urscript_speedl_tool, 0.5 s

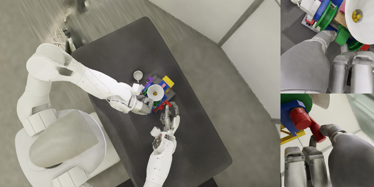R 145 1022 105, -34 -36 87, -52 -70 -49, 16, tips -45 -86 192, -43 -108 192, -23 -77 97, -4 -81 91, 15 -88 82. L 37 1024 126, 51 69 51, 57 17 -80, 20, tips -42 83 195, -41 112 195, -21 75 100, -1 76 94, 18 83 84. Camera 1322, 0 99 16, 100 0 0

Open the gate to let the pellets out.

speedl(in_tool([0.000, -0.001, 0.000, 0.00, 0.00, 0.00]), a=5) # right
rq_move(233) # right
set_thumb([0.000, 0.000, 0.000]) # right
set_index([0.000, 0.000, 0.000]) # right
set_middle([0.000, 0.000, 0.000]) # right
set_ring([0.000, 0.000, 0.000]) # right
set_little([0.000, 0.000, 0.000]) # right
speedl(in_tool([-0.012, 0.003, -0.012, 0.00, 0.00, 0.00]), a=5) # left
rq_move(225) # left
set_thumb([0.000, 0.000, 0.000]) # left
set_index([0.000, 0.000, 0.000]) # left
set_middle([0.000, 0.000, 0.000]) # left
set_ring([0.000, 0.000, 0.000]) # left
set_little([0.000, 0.000, 0.000]) # left
